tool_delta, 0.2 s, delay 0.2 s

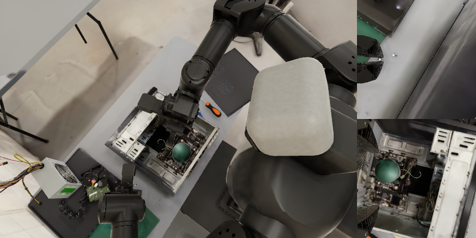R -12 731 220, -8 100 3, 35 0 94, 92. L -197 970 3, 1 99 14, 100 0 -8, 5. Camera 985, 0 93 35, 100 0 0

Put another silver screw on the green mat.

R500500500500500500501 L466497460501500500495
